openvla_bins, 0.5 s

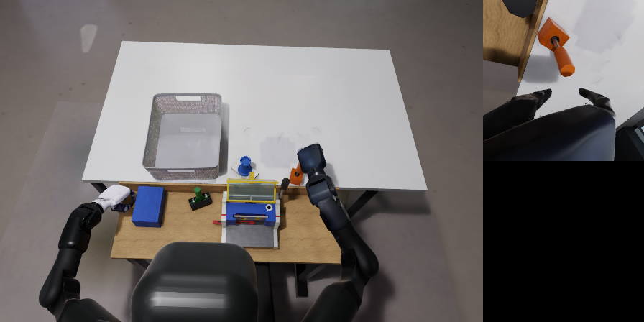R 229 0 1099, 17 11 98, -41 -90 17, 36, tips -18 93 167, -19 146 180, -22 93 113, -40 97 114, -58 100 109. L -413 163 1217, 23 53 82, 33 -83 45, 0, tips -11 117 153, -11 146 160, 3 107 105, 22 112 108, 41 115 108. Camera 1141, 2 -48 -88

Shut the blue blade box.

128 128 128 128 128 128 141 128 128 128 128 128 128 128 128 128 128 128 128 128 128 128 124 131 135 124 132 123 1 128 128 128 128 128 128 128 128 128 128 128 128 128 128 128
